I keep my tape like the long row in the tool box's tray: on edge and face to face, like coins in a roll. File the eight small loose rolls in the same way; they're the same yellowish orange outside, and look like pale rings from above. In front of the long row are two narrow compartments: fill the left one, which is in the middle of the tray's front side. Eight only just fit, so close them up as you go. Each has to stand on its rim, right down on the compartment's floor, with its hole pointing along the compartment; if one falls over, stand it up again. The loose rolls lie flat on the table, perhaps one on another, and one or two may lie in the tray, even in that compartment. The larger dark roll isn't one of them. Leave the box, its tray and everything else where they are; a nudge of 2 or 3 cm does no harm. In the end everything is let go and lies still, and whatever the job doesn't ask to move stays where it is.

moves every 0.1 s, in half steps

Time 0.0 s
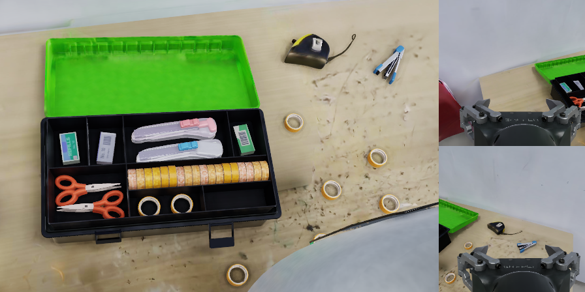C564 R641667362451556567581501559102e649638227 L417667302508557582599502489102e476639181

R467504490492502506460
R435510481485502513460
R400514471479500518460
R387516466477502521460
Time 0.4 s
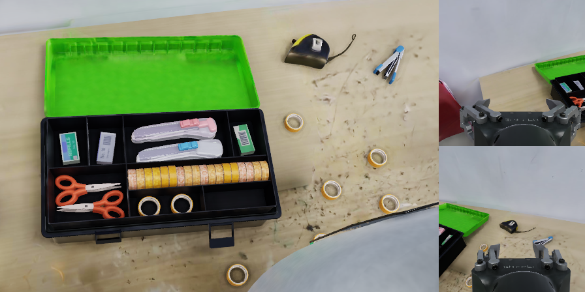C564 R627670358447559561581516556053e649636226 L417667302508557582599502489102e476639181

R372516460474504523460e561414465
R365516461472504524468e623354475
R360540439463500520483e628354507
R355542434461498518494e592404538
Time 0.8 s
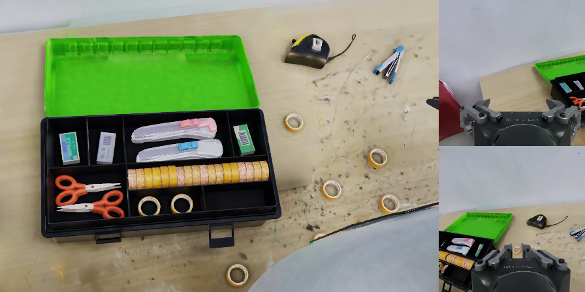C564 R602673352440560553579540546015e664619225 L417667302508557582599502489102e476639181

R360534439465498517500
R364528448468500515500
R363526452468502513500e535508578
R363524454469502511500e521534585
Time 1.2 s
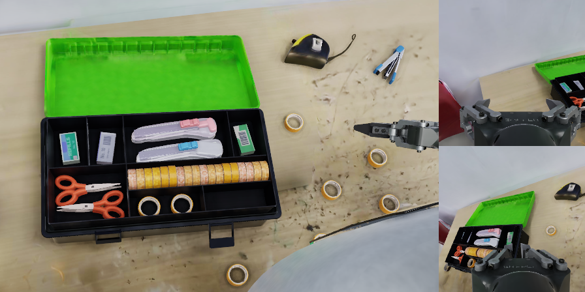C564 R575679342435565540576558530015e672618238 L417667302508557582599502489102e476639181

R365526455470500507500
R364526456470500503500
R361528460470500495500e449610607
R361528460470498489500e426616625
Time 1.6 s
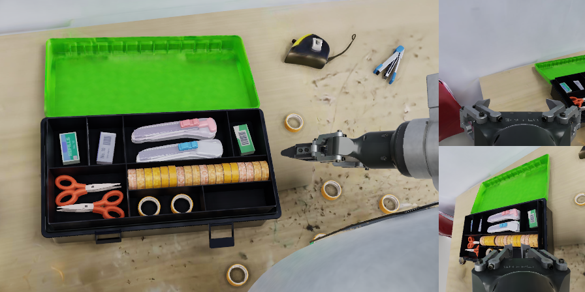C564 R550688333438575525578561513015e664636257 L417667302508557582599502489102e476639181

R371534464473492473500
R377540465476490462500
R391536473482488453500e350570706
R405534476485484449500e396452827
